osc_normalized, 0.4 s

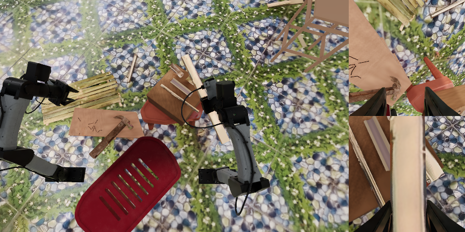R 354 -323 445, 54 28 -80, 43 -90 -2, 39. L 375 303 413, 24 -29 -93, 83 -43 35, 44. Camera 57 -181 1199, 27 0 -96, 1 -100 0

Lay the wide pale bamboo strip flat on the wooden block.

[-0.022, 0.296, 0.068, -0.015, 0.020, 0.185, 1.00, 0.000, 0.000, 0.000, 0.000, 0.000, 0.000, 0.07]
